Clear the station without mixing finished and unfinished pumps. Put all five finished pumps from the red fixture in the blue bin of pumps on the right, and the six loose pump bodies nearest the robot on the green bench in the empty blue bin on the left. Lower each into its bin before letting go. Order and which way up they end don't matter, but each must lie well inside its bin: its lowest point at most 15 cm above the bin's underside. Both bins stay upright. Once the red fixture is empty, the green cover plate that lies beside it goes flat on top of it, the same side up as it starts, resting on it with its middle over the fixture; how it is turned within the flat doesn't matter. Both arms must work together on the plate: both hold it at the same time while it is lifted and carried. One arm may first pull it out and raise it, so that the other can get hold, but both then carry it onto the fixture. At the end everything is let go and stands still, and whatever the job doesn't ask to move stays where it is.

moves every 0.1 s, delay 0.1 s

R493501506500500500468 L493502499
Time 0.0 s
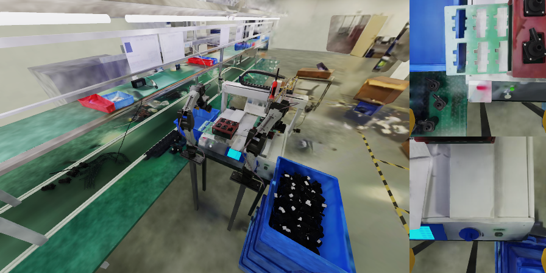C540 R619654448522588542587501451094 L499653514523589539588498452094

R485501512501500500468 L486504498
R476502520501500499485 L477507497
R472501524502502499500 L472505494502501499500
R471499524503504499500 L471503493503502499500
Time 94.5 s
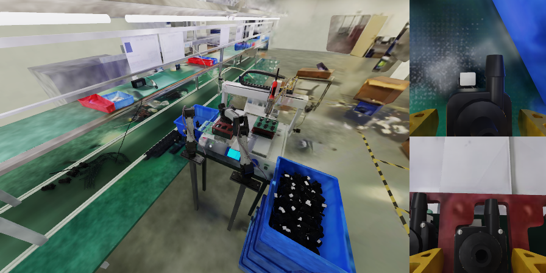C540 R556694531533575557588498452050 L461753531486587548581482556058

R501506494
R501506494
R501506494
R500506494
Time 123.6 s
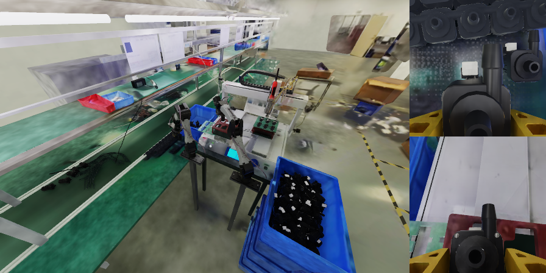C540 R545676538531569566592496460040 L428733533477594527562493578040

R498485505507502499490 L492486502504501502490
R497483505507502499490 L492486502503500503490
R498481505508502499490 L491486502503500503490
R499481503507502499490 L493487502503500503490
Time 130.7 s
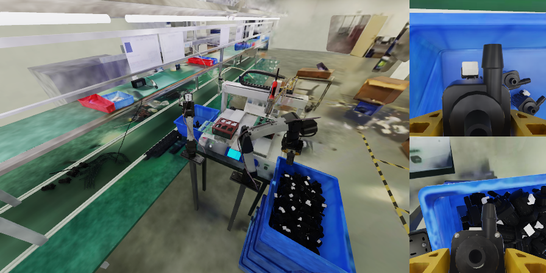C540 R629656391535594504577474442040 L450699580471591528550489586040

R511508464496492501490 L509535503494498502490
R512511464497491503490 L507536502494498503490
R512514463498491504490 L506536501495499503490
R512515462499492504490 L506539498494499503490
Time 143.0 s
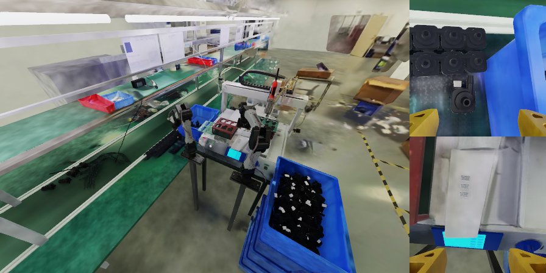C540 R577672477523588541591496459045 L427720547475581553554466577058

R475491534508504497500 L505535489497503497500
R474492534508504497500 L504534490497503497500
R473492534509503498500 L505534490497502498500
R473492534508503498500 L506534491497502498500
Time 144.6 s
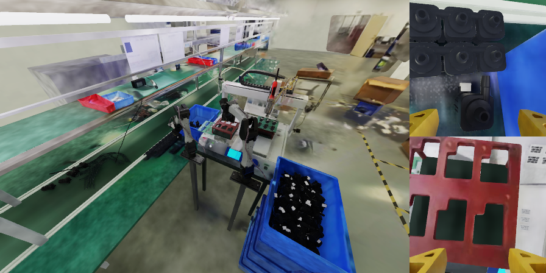C540 R552671501524582552592498461045 L427736548476581553554466577058

R497496507504503498500 L510516493498502497500
R500495505503503498500 L510514494498502498500
R501495505503502499500 L509513493498502498500
R501495505503502499500 L510514493497502497500
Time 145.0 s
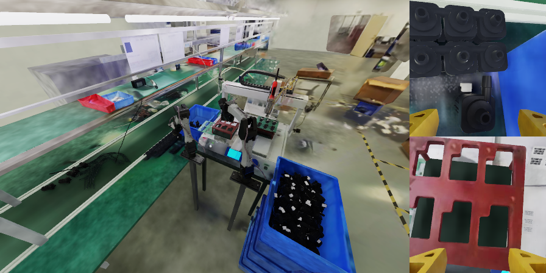C540 R551671502524581553592498461045 L427737548476581554554466577058

R501495505503502499500 L510514493497502497500
R501495505503502499500 L509512494498502498500
R501496504503502499500 L506507496
R500497503 L503502499
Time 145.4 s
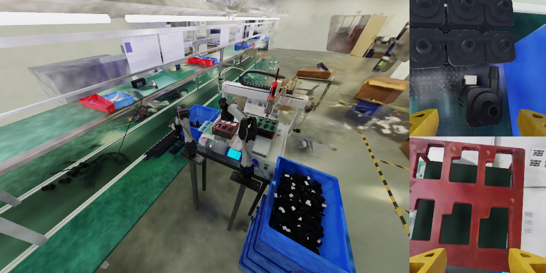C540 R551671503525580554592498460045 L429740545478583552554467577058

R500498502
hold
hold
hold
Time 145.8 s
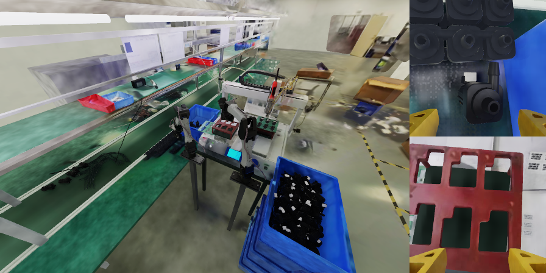C540 R551670503526580554591498459045 L429740546479583552555466577058

hold
L504510504500502500500
L507518507500503500500
L508521505499504500500
L506518505
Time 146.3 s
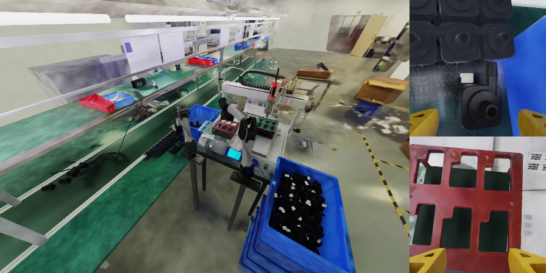C540 R551670503526580555591498459045 L431745547480583553556466575058

L503513505
L503512505
L502510505
L500508505
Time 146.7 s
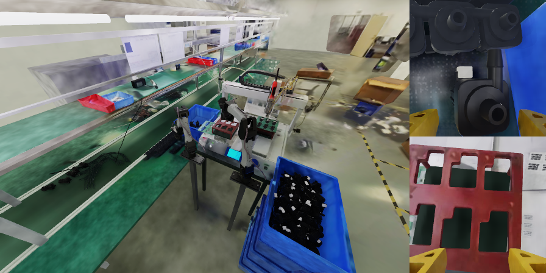C540 R551670503526580555591498459045 L433750548481583553558466574058

L499506506
L498505507
L498504508
L497502509
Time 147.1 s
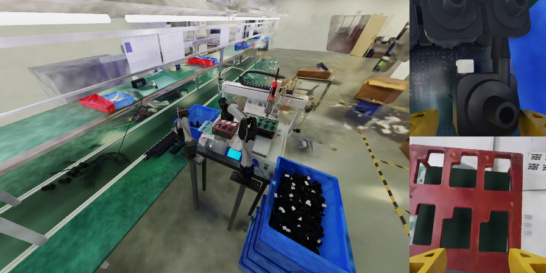C540 R551670503526580555591498459045 L434754547482584552558467574058

L496498509
L495495510502498501500
L495494509502498501500
L495494509502498501500
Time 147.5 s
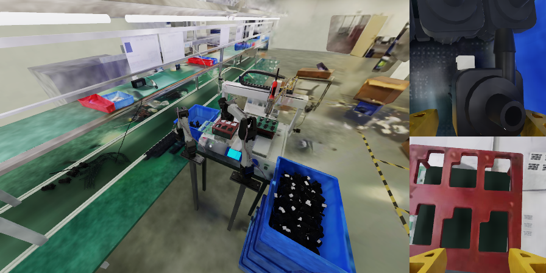C540 R551670503526580555591498459045 L434755548482584552559467574058

L495495508502498501500
L496496506
L497498503
L498500501
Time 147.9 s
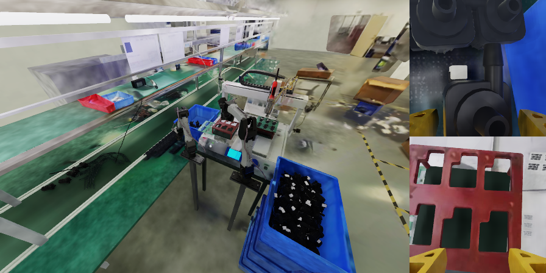C540 R551670503526580555591498459045 L434753550481583553558466574058

hold
hold
L500501499499500500469
L500500500500500500469
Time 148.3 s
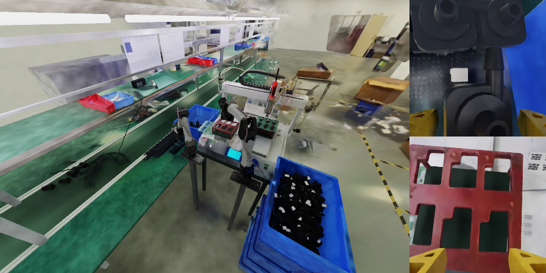C540 R551670503526580555591498459045 L433753550480582553558466574045

L500500500500500500482
L500500499500500499482
L500500499500500500482
L499496498
L499492497
L494472491
L489451485
L485432485
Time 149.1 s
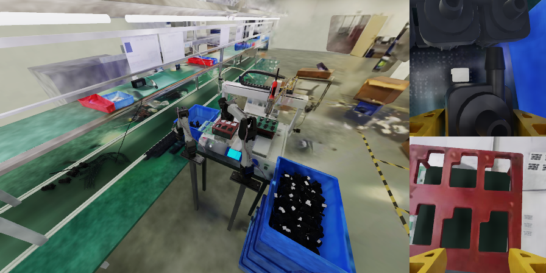C540 R551670503526580555591498459045 L434751546482586548557469576046

L479420489506500502490
L485442494506502503490
L491466500506503503490
L495483503504503502490
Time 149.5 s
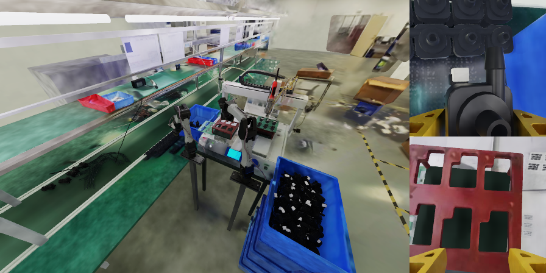C540 R551670503526580555591498459045 L429734543480585549555468577046

L496487502504502501490
L496487502504502501490
L495486502504502501490
L496487502504501501490
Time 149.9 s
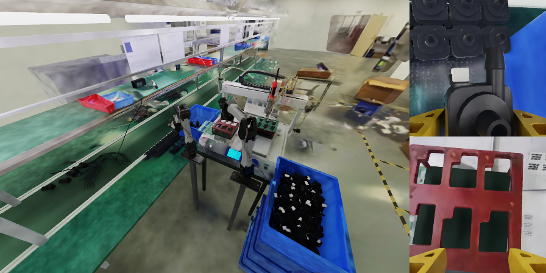C540 R551670503526580555591498459045 L429733543481584550556468576045

L497489502503501501490
L499494501
hold
hold
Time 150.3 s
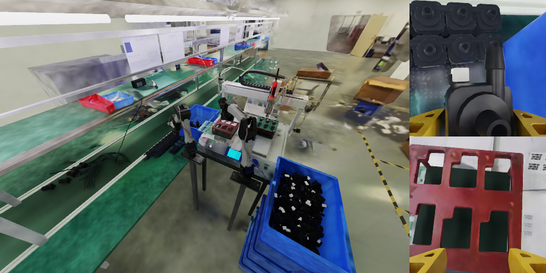C540 R551670503526580555591498459045 L428731544481583553558466574045

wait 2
L498489496
L495478493
L490458490
L486444491
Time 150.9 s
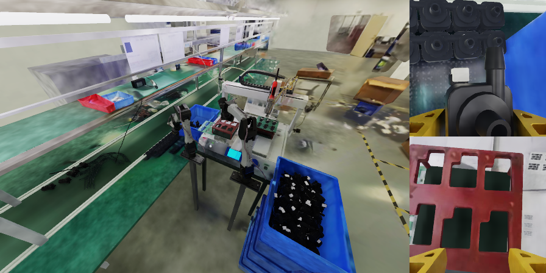C540 R551670503526580555591498459045 L428726539482585550556467576045

L486433496504503503490
L487429500505505504490
L502444510503512503490
L514460519502519503490
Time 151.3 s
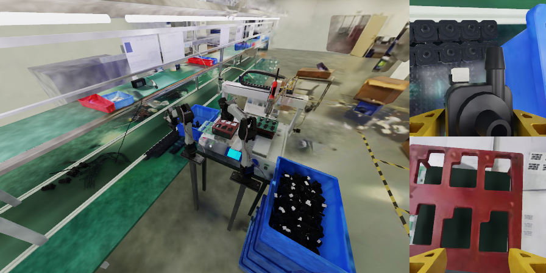C540 R551670503526580555591498459045 L424705536482584551559467574045

L526480528501524502490
L535492533500526502490
L540500537500528501490
L540507536498528500490
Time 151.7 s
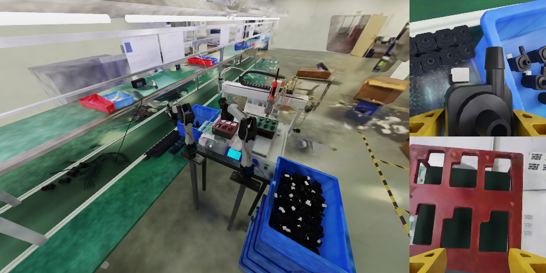C540 R551670503526580555591498459045 L431698542490582556573468560045

L540511534497527500490
L541509534497528501490
L541507535498528501490
L540507535498528501490
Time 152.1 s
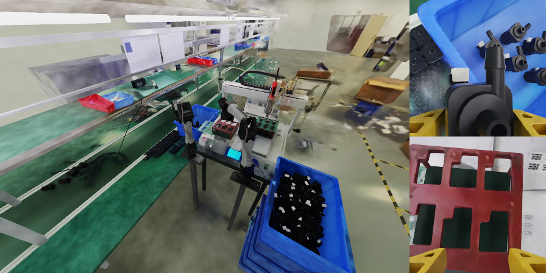C540 R551670503526580555591498459045 L444698553506583555588470536045

L541509535499528501490
L542510534499528501490
L543510533499528501490
L542510533499528501490
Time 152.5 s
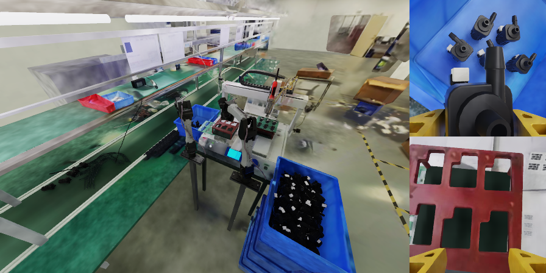C540 R551670503526580555591498459045 L455698563519584551595472511045

L543510533499528501490
L543511533499528501490
L544511533499528501490
L544512533500528500490
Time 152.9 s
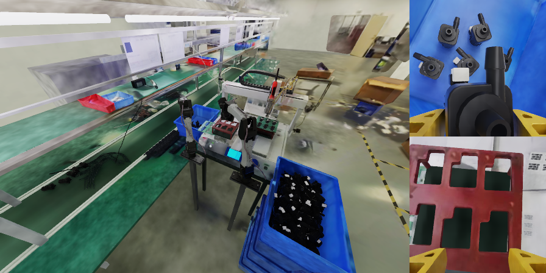C540 R551670503526580555591498459045 L466697572530585543595474486045

L543515532500526500490
L543519531500524500490
L542527529500519500490
L542533528500515499490
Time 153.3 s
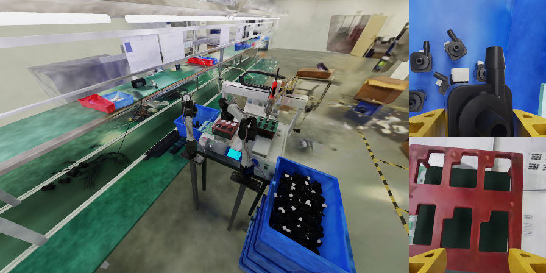C540 R551670503526580555591498459045 L476698582537585537590476464045

L540537525498512499490
L538541523497508498490
L537544521496506498490
L536546521496503498490
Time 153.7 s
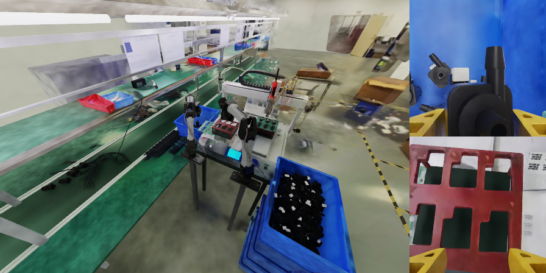C540 R551670503526580555591498459045 L486706590540585534586477455045

L535547521497502498490
L534549519496500498490
L532549518496499499490
L524554513496499499490
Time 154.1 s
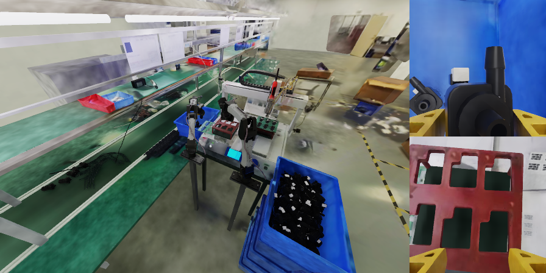C540 R551670503526580555591498459045 L494715596542584533585477452045

L517559507496499499490
L511560501495498499490
L508554494493498500490
L508556490491499500490
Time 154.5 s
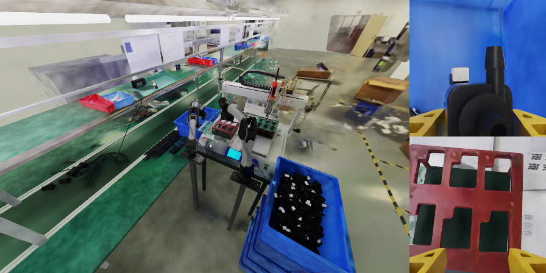C540 R551670503526580555591498459045 L497724601542583537585478452045

L509554491492499500490
L509553491493499499490
L509552489492499499490
L509548488491500500490
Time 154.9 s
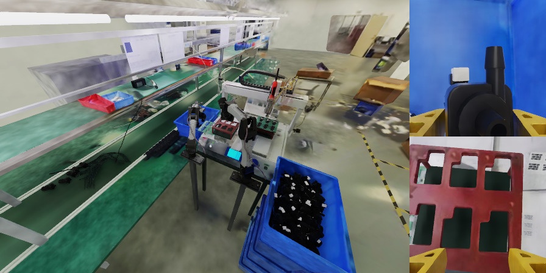C540 R551670503526580555591498459045 L497732601542583537585478452045

L509545489492500500490
L509542490493500500490
L509539491494500499490
L509540490493500499490
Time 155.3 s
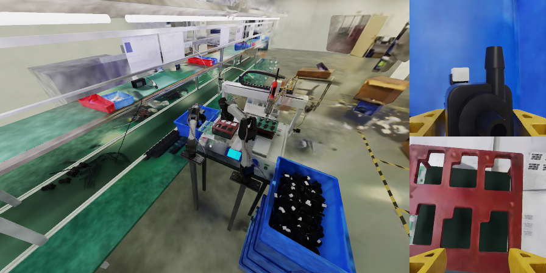C540 R551670503526580555591498459045 L497735601542583536585478453045

L509542489492500499490
L509540489492500499490
L509536490493500499490
L509530491494500499490
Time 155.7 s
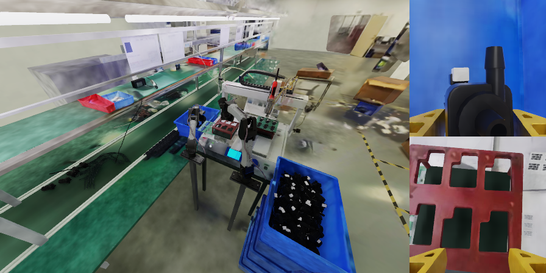C540 R551670503526580555591498459045 L497738601542584535585477453045

L510528492495500499490
L509528492494499499490
L509529490494500499490
L509527490494500500490
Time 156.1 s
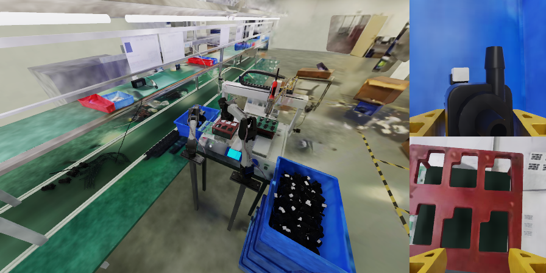C540 R551670503526580555591498459045 L497741601542584534585477453045

L507519492495500500490
L503510496
L499503499
L497498501
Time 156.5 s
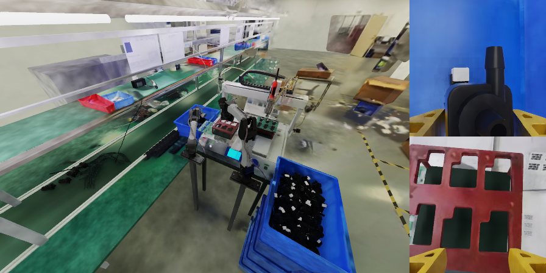C540 R551670503526580555591498459045 L500747598542585530585474454045

L497496502
L498495502
L498495503
L498495503
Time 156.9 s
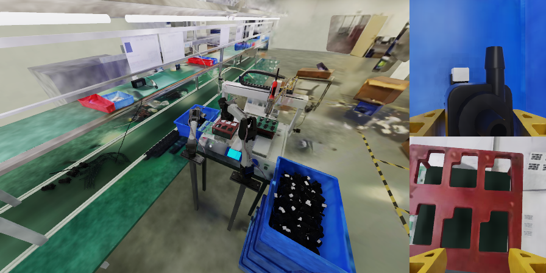C540 R551670503526580555591498459045 L499747598542586530585474454045

L498495503
L499495503
L499495503
L500495503
L500496502
L500497501
hold
